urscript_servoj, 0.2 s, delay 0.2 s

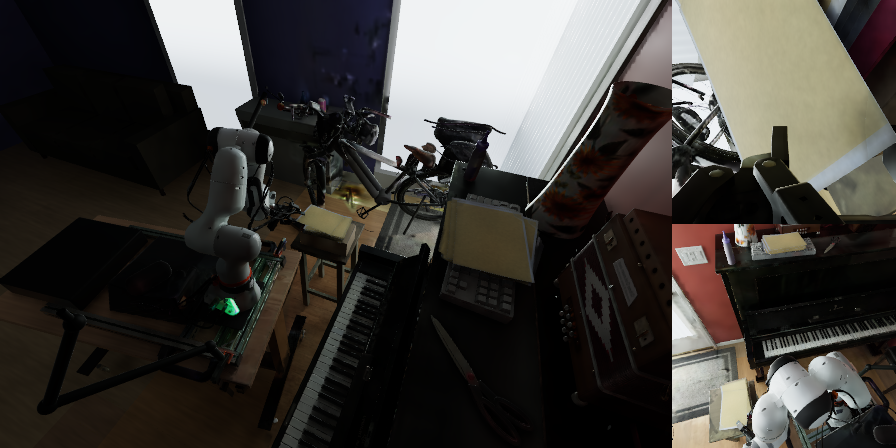R joints 90 36 11 -131 -102 118 72, 525 -64 20, 41 -74 -53, -26 46 -85, 53. Camera -556 -518 1102, 69 17 -70, 23 -97 0
servoj([1.5658, 0.6223, 0.1974, -2.2852, -1.7787, 2.0607, 1.2590])
rq_move(102)

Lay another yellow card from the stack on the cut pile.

servoj([1.5693, 0.6269, 0.1934, -2.2813, -1.7845, 2.0599, 1.2656])
rq_move(101)
